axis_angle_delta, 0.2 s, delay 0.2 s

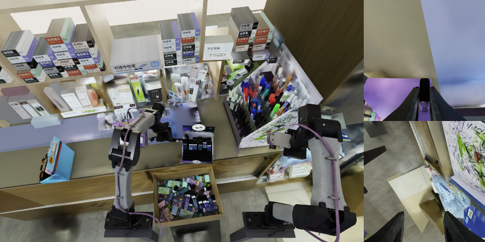R 222 -351 283, 21 -4 -98, 95 -24 21, 40. L 402 135 57, -3 -44 -90, 100 -5 -1, 11. Camera -133 43 1016, 56 3 -83, 0 -100 -3

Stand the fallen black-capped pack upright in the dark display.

right position: 0.0 0.0 0.0; rotation: -0.78 -0.63 -0.01 0.1; gripper: 4.0
left position: -0.5 3.3 3.0; rotation: 1.00 0.05 0.03 18.9; gripper: 0.5
